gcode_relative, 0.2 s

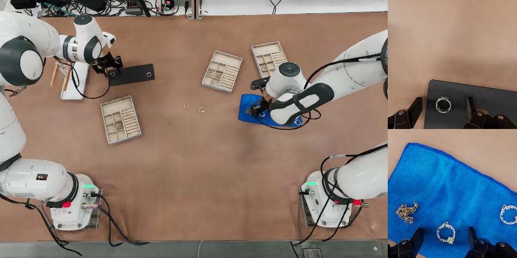R 350 -309 13, -1 0 -100, 29 -96 0, 68. L 594 441 12, -1 1 -100, 30 -96 -1, 68. Camera -113 14 1035, 35 1 -93, -1 -100 -1

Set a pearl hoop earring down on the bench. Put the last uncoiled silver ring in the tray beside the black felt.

T1 G91 G1 X0.3 Y-0.3 Z0.4 A0.0 B0.0 C0.0 S68.0
T2 G91 G1 X-0.1 Y0.4 Z-0.4 A0.0 B0.0 C0.0 S68.0
